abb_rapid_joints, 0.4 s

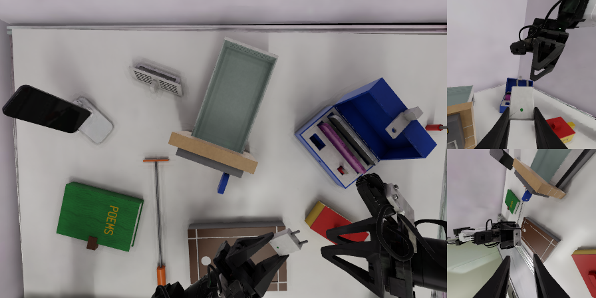R joints 17 118 120 -79 -52 5, 370 -146 265, -11 80 -60, 26 -56 -79, 36. L joints -56 122 64 67 -8 -7, 339 -70 217, 65 -74 14, -76 -64 13, 34. Camera 537 8 599, -8 2 -100, 0 -100 -2
T_ROB_R: MoveAbsJ [16.9,118.2,120.0,-79.2,-52.1,4.7], vmax, fine, tool0;
T_ROB_R: g_MoveTo 35.8;
T_ROB_L: MoveAbsJ [-56.2,122.0,63.6,67.0,-8.2,-6.7], vmax, fine, tool0;
T_ROB_L: g_MoveTo 34.4;

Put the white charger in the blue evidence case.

T_ROB_R: MoveAbsJ [17.1,117.5,120.6,-79.6,-52.1,4.8], vmax, fine, tool0;
T_ROB_R: g_MoveTo 36.1;
T_ROB_L: MoveAbsJ [-56.2,122.3,64.0,67.4,-7.9,-6.5], vmax, fine, tool0;
T_ROB_L: g_MoveTo 23.5;
